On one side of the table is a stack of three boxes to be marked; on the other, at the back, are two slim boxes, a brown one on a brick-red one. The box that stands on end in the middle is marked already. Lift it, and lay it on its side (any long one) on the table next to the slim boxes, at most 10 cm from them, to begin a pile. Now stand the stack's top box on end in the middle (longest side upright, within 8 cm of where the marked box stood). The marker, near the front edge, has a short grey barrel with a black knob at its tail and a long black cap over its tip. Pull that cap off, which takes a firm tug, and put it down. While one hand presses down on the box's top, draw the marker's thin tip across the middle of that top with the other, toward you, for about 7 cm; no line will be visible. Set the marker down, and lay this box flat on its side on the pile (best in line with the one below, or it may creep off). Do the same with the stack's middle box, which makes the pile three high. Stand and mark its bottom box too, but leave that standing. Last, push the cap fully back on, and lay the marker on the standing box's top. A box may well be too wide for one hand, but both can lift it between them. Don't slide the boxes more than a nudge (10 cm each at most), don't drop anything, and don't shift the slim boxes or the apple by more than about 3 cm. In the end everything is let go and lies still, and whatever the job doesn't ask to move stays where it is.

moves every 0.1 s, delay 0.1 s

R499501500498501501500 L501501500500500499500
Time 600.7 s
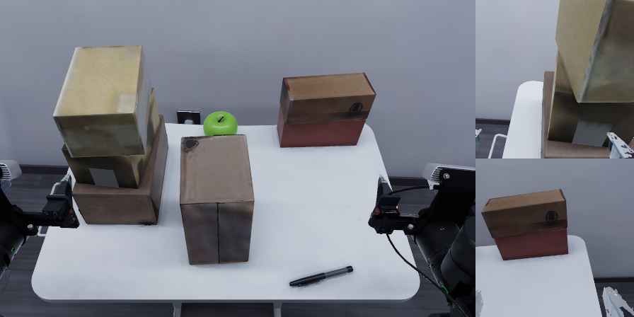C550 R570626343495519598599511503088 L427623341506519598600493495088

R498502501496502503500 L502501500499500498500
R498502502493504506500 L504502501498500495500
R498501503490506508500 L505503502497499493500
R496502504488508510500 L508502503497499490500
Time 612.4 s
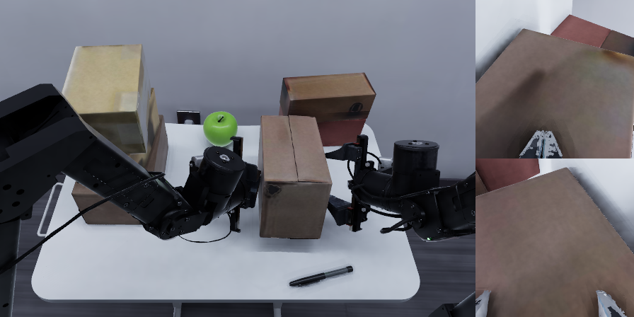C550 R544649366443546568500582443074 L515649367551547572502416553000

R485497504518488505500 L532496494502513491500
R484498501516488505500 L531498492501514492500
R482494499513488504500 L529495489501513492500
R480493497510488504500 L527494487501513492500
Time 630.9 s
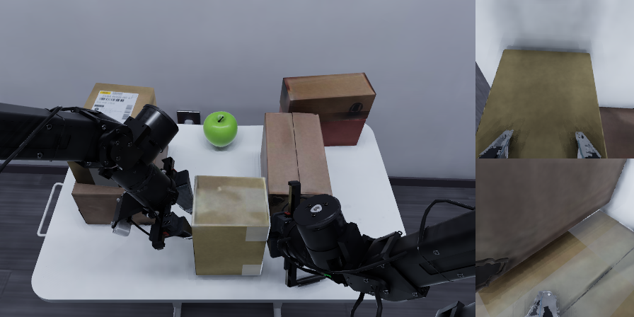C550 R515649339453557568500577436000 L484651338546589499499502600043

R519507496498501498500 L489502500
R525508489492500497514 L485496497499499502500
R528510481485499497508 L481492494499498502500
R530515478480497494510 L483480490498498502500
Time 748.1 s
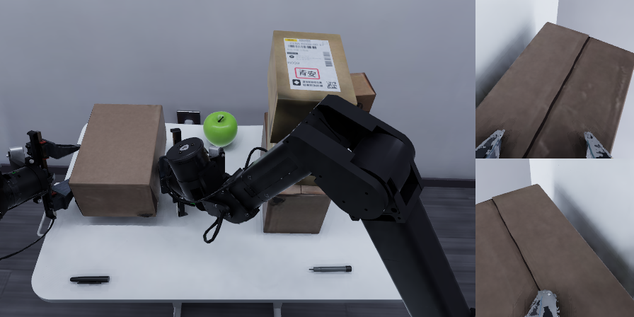C550 R464654375447545572502585448000 L427652374554537575500410544055

R473483484500488508500 L525489487501514492500
R473483484500488508500 L525489488502514492500
R472482483500488508500 L525488488502514492500
R472482484500488508500 L525488488502514492500
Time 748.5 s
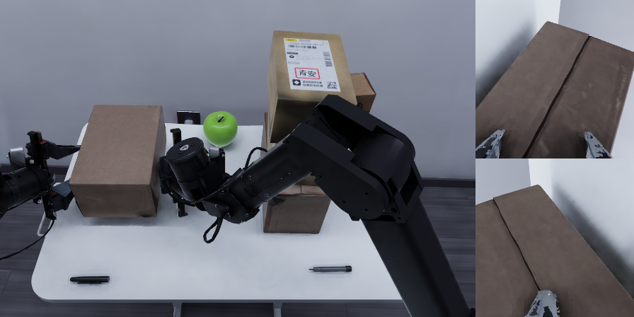C550 R464655375447546571502585447000 L427653374554538575500411545055

R474481480500488508500 L526487485501514492500
R476480477500488508500 L528485482499514492500
R480477469499488508500 L531482475494513492500
R482475463499489508500 L533480469490512492500
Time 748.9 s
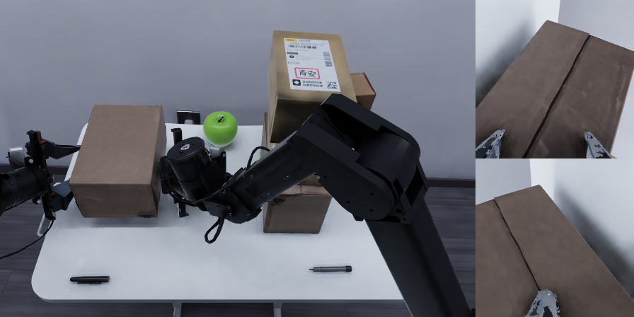C550 R466653373447546571503585447000 L428650372555539573500412547055

R484471456498489508500 L534479462485511492500
R484469452497489508500 L534478458481510492500
R484468451497490508500 L534479456478510491500
R484468453497490508500 L533479457476509491500
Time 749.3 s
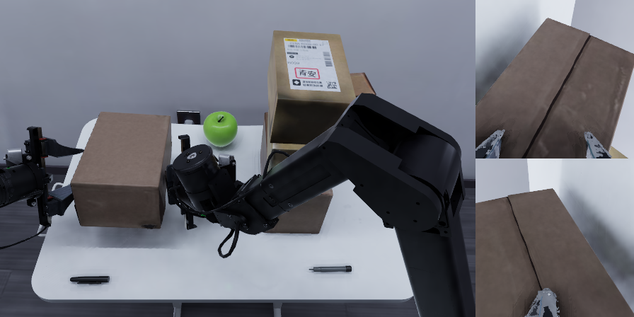C550 R471647362448549570503583445000 L433643362556553564500423564055

R485469455497490508500 L533479459476509490500
R485469458497490509500 L533479462476508490500
R487471461497490509500 L534480465476507489500
R489473463496490509500 L535479467476506489500
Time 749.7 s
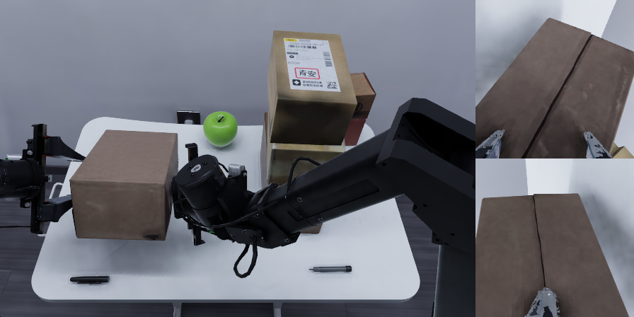C550 R476641351450552570503581442000 L439638351556570544501446584055

R491475466496491509500 L537480470476506489500
R493476468496491509500 L538480472476505489500
R495479470496491509500 L541482475476504489500
R497479473497491509500 L542484476475503489500
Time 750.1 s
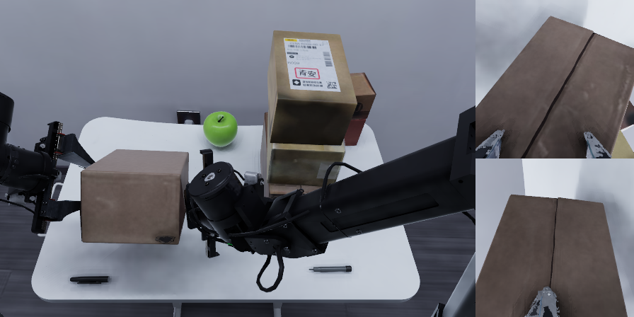C550 R483638345452554569503580440000 L446635345556578526501468595055

R499481476497491510500 L543486479475503489500
R500482478497491510500 L545486481475503489500
R502484481497491510500 L546488483475502489500
R503485484497490510500 L547489485475501489500
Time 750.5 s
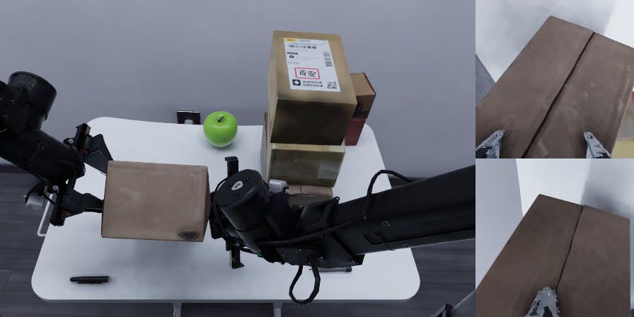C550 R495637340453557568504578437000 L458635341556583500501499600055

R502488486497490511500 L546492487475501489500
R503490487497491510500 L546493488475501489500
R500492489497491510500 L544494490474500489500
R497493491498491510500 L541495492475499489500
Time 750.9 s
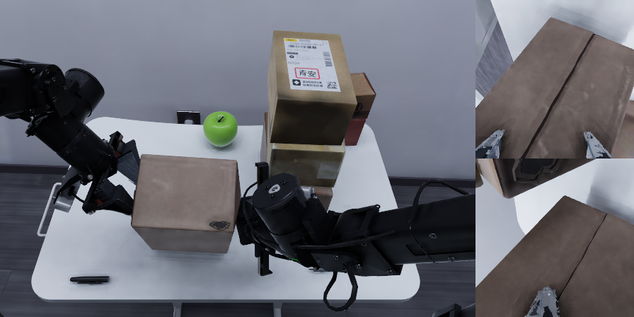C550 R504639339454559566503575434000 L467637340555581481501522597055

R488490492499490510500 L532492492482498488500
R482489493500490510500 L526491494484498488500
R480490495500491511500 L524492496483498489500
R478493494500491511500 L522496495487498489500
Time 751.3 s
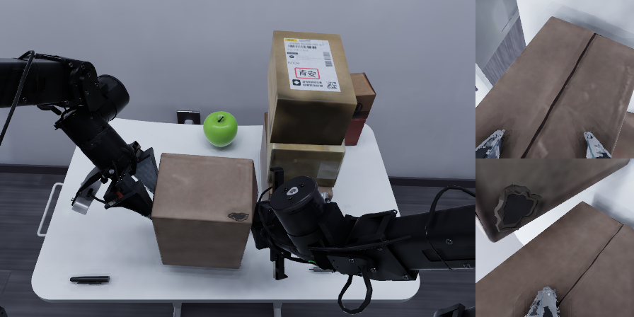C550 R509644338455562564504574432000 L471641339556575466500541591055

R475493494500490511500 L519495495492498489500
R474491495501490512500 L518494496495498489500
R474490495501491512500 L518494496496498488500
R475489494501491511500 L518493496497499488500
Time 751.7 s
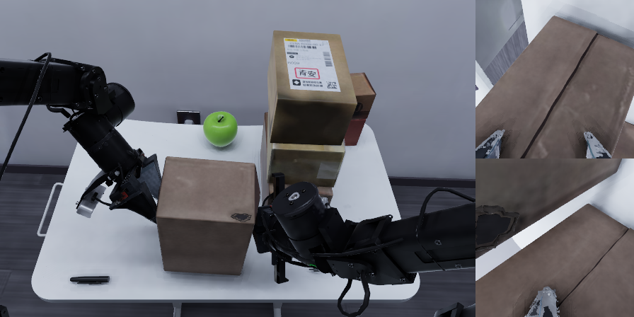C550 R508646339454561564503574433000 L471644339556575465499543590055

R476492493500491510500 L519494497497499488500
R477494492500490509500 L520495497497500489500
R478495491499490508500 L520495497498500489500
R478494489498490508500 L520492497498500489500
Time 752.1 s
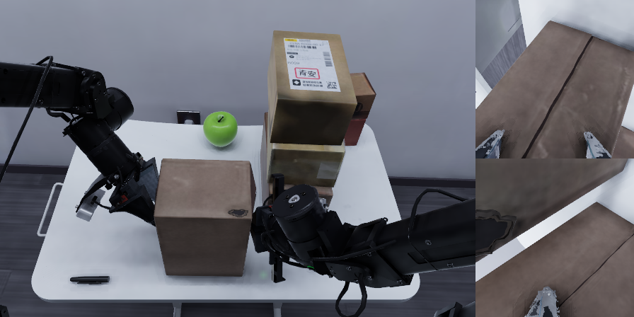C550 R508646340453559566502575434000 L470646339556575464498544590055

R478494489498490508500 L520490497498500488500
R478494489498490507500 L520489497498500488500
R478493489498490507500 L520489497498500488500
R478493488498489507500 L520489497498499488500
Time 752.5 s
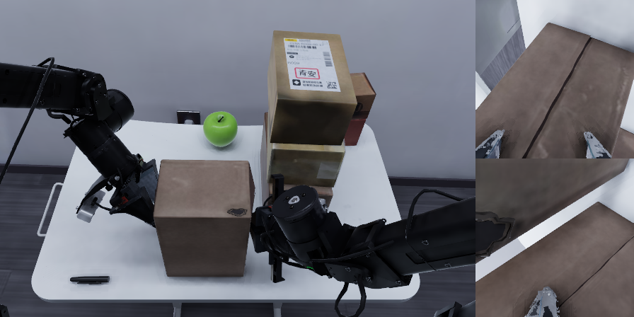C550 R508647340453559566501575434000 L470646339556575464498544590055

R478493488498489507500 L520489497498499488500
R478493488498489507500 L520488497498500488500
R478493488498489507500 L520488497498500488500
R478493488498489507500 L520488497498500489500
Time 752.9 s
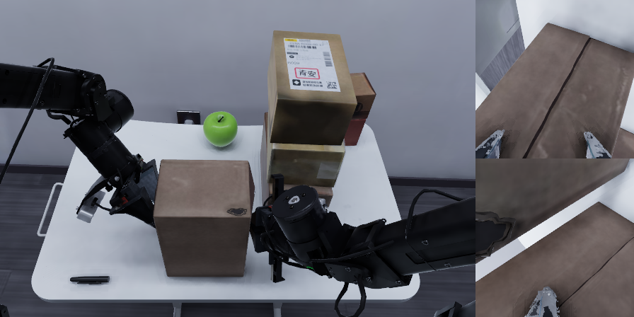C550 R508647340453559566501575434000 L470647339556575464498544590055

R484495491498492505500 L515491497498500492500
R491497494499495503500 L510495497499500495500
R498499498500499501500 L503499497499501499500
R505501501501502498500 L496503497500502503500
R511501501 L493502497
R515500500 L490501497
R522499493495502499514 L485494496501500501500
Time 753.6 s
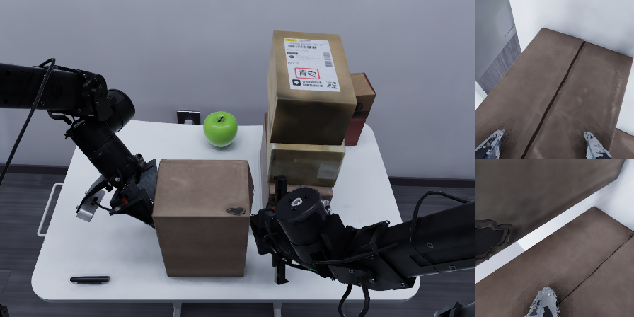C550 R511647339455559567502575434000 L469647340554577466499541591055

R526499484489503499508 L480488495503500501500
R530505481483503497510 L484477494508501501500
R533512482479503496505 L489470493511501501500
R534515486478501497513 L493465493512501501485
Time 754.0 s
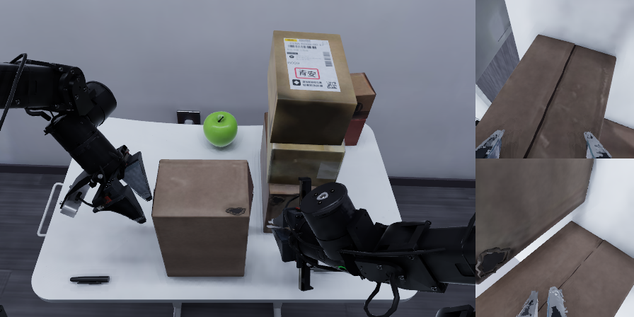C550 R524648334460574554501560420014 L464638340554581478499527596052

R534515488478500499510 L495466493511501501485
R533516488479498500515 L497468493509500502477
R532515488480498501511 L499468493509500502484
R520509491487497501506 L499478494505500501491
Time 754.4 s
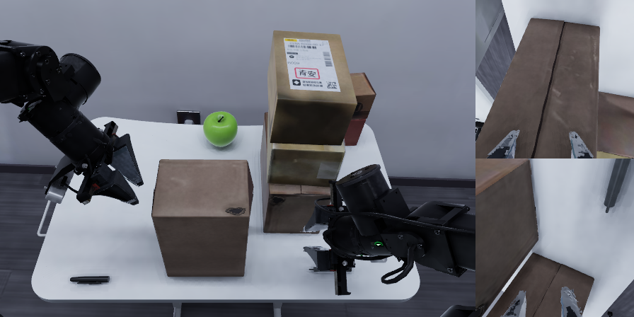C550 R537654331461586534500536407031 L464626340553584490500511599027

R518508492486497500507 L503480495505500501483
R522510493483498499506 L507478494508500501484
R525513493481499498500 L516476494511500501482
R521512492482498498500 L519481496511500501489
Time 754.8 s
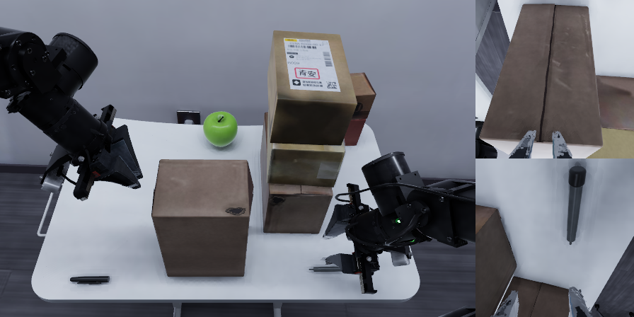C550 R546658329464592514501515401037 L468619338552586500502499600001

R513507495487498499500 L514489498508499500500
R508509496491498500500 L511493499506498500500
R506511498493499501500 L511497498504498501500
R505510499494499502500 L512498497504499501500
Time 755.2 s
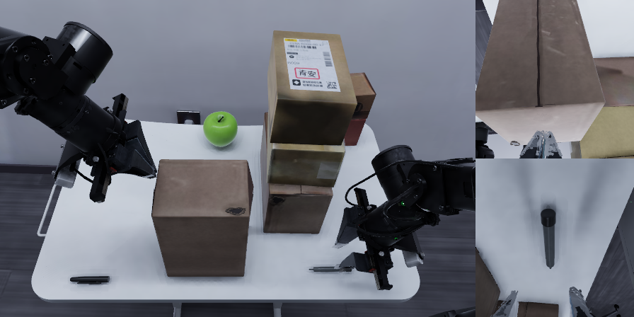C550 R549662328465593502502503400037 L473616338552585508501490600000

R504507501495499502500 L509498498503499500500
R503505501497500501500 L505499499502499500500
R501505499 L503500499502499501500
R500506499 L503500498
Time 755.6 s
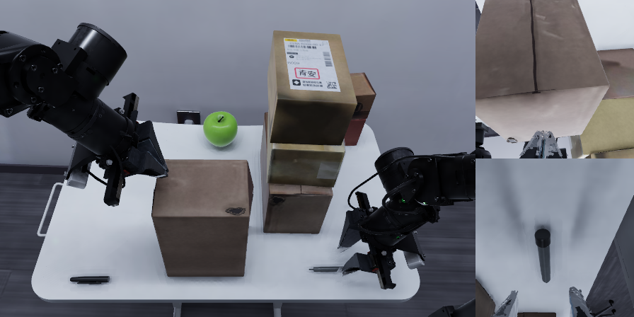C550 R551665328464593498502499400037 L477616338551585512501486599000

R499508500 L503499498
R499508500 L502499498501500500500
R500505500
R500502500
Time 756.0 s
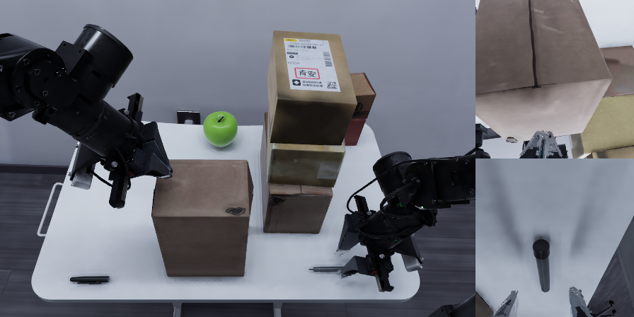C550 R551667328464593499502499400037 L478615338552585513501484599000

hold
hold
hold
hold
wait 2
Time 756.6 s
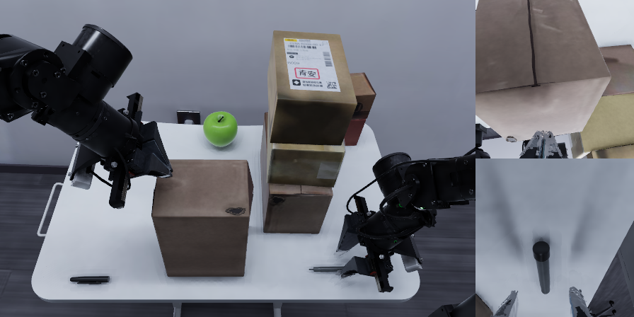C550 R551667328464593498502499400037 L478615338551585513501484599000

hold
hold
R500504500
R500508500
R501512500500499500500
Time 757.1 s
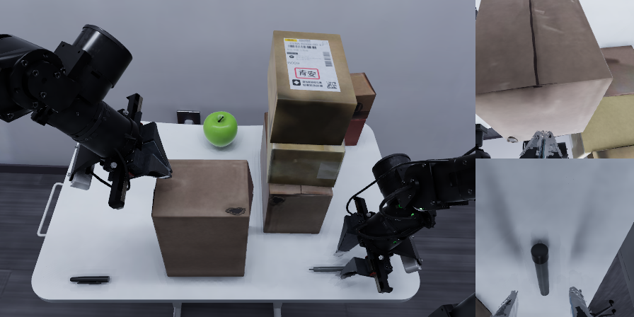C550 R551668328463593498502498400037 L477615338551585513501484599000

R501513501
R500512501
R500510501
R500508501
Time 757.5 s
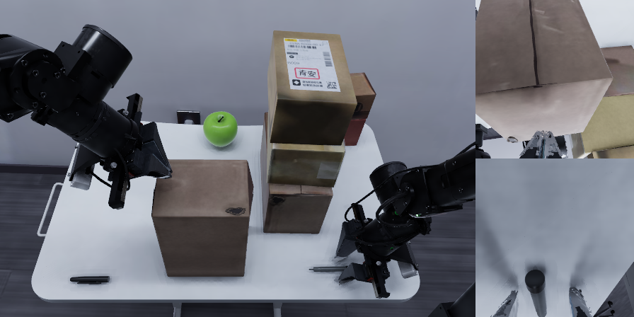C550 R551674327463593497502498400037 L477615338551585513501484599000

R500506502
R500503502
hold
R501501501501500499463
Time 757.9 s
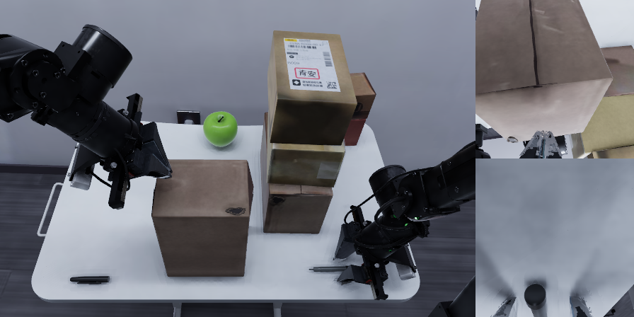C550 R551674328463593498502499400030 L477615338551585513501484599000

R501501501501500499463
R501501499499499499477
R501501497499499499492
R501501497499500499492
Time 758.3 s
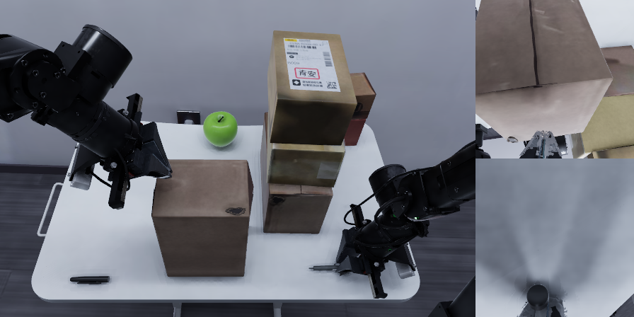C550 R551675328463593499502500400009 L477615338551585513501484599000

R501501498499500499492
R501494497 L501501500
R501487497
R500476498503498499492 L500502501
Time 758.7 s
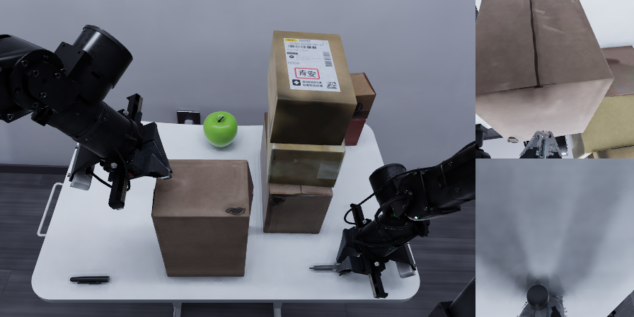C550 R551672328463593499503499400009 L478615337551585512501485599000

R500470497506496498492 L500503501
R499467497511493496492 L500504501
R499468497514491494492 L501504502
R498470498516490493492 L501504502
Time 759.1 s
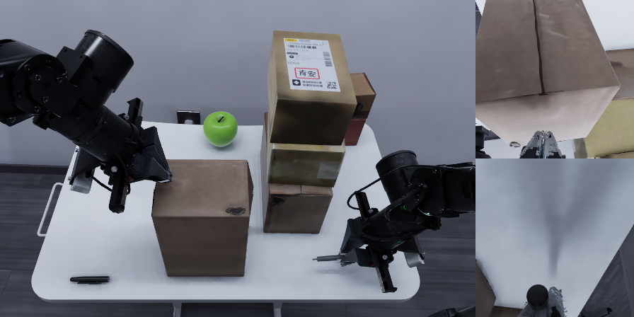C550 R550660328465593510510514402009 L477617337551585512501485599000

R497471499516489492492 L501504502
R495471501516489492492 L501505502
R494469503516489492492 L501504503
R492466507517489493492 L501504503
